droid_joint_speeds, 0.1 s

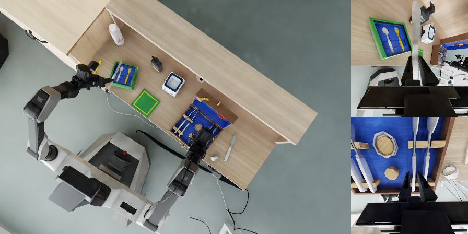R joints 0 132 -86 19 -3 7, 452 -339 73, 28 -4 -96, -14 -99 0, 17. L joints -3 123 -68 -18 -26 -31, 488 230 168, 62 -48 -62, 5 -77 64, 15. Camera 355 -239 1499, 10 6 -99, 51 -86 0

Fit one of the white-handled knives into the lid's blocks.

[0.01, -0.09, -0.14, 0.25, 0.02, 0.01, 0.83, -0.38, 0.38, -0.25, -0.77, -0.70, -1.18, 1.00]
